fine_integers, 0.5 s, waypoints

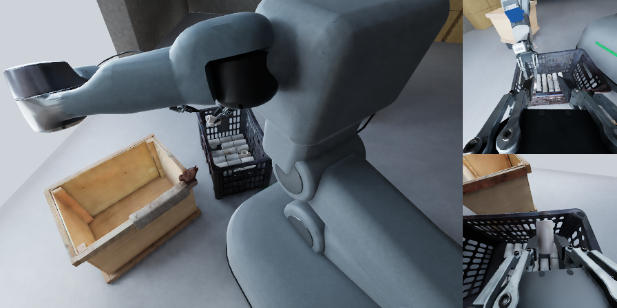R 463 37 221, 13 73 -68, 98 -21 -4, 34. L 428 131 353, -22 -82 -54, -95 31 -10, 48. Camera -273 395 906, 56 -34 -75, -52 -85 -1
46293,3747,22147,-19353,-15360,-8165,3371,42824,13116,35332,12725,-18609,8106,4759

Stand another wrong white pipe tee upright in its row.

45772,4826,11788,-23354,-17731,-3680,2168,34369,14309,38847,13408,-11780,8230,4748
